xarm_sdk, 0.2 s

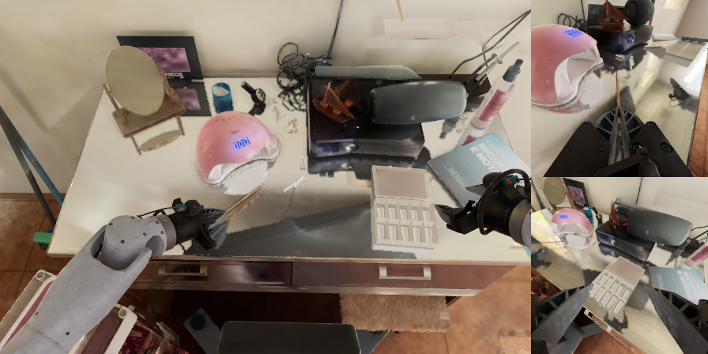R 393 -320 187, 65 32 -69, 47 -88 4, 76. L 435 155 23, 56 -63 -53, -75 -67 0, 3. Camera 13 5 860, 53 5 -84, 3 -100 -4
right.set_servo_cartesian([393.4, -320.4, 186.8, 176.7, -46.3, 30.7])
right.set_gripper_position(781)
left.set_servo_cartesian([434.5, 154.7, 22.7, -179.7, -57.7, -48.5])
left.set_gripper_position(26)

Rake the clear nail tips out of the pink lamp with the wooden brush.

right.set_servo_cartesian([407.0, -294.1, 173.5, 176.1, -43.8, 33.1])
right.set_gripper_position(778)
left.set_servo_cartesian([422.8, 177.1, 20.2, -180.3, -57.5, -47.8])
left.set_gripper_position(0)
